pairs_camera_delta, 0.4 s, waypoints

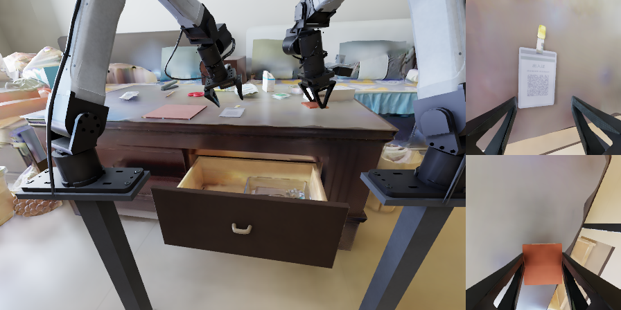R 264 -167 660, 32 81 50, 15 47 -87, 57. L -12 -194 747, 34 64 69, 94 -22 -26, 84. Camera 225, -3 -89 -46

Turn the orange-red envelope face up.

R: position x=-49 y=-43 z=+20 rotation rx=+15.7 ry=-16.5 rz=+6.6 grip=-4 | L: position x=+11 y=-33 z=-17 rotation rx=+0.3 ry=+6.8 rz=-16.5 grip=-1
